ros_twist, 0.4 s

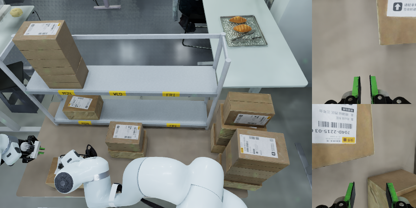R 326 165 136, 50 9 -86, 87 -6 50, 45. L 379 452 140, 23 -23 -95, -97 2 -24, 13. Camera -7 -210 1118, 56 6 -82, 2 -100 -6

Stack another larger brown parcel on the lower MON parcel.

right_twist: {linear: {x: -0.265, y: -0.005, z: -0.016}, angular: {x: 0.11, y: -0.35, z: 0.22}}
right_gripper: {position: 0.045}
left_twist: {linear: {x: -0.210, y: -0.002, z: 0.022}, angular: {x: -0.27, y: 0.67, z: 0.01}}
left_gripper: {position: 0.001}
